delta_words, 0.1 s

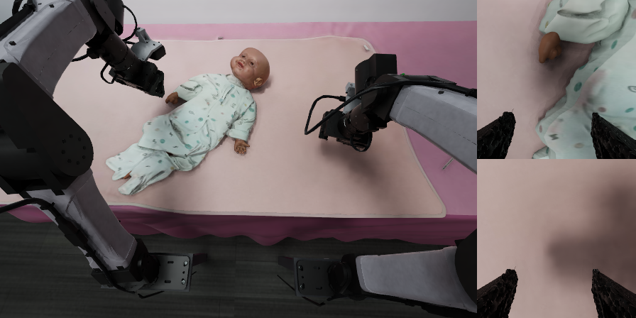R 253 481 281, 1 96 26, 97 6 -26, 65. L -253 423 407, 8 97 22, 91 2 -41, 66. Camera 552, -2 91 41, 100 2 0

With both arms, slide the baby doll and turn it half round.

R left 74 up 2 near 12 tipnear 3 ccw 9 tipright 1 open 4 L right 9 down 31 away 32 tipnear 2 cw 7 close 7
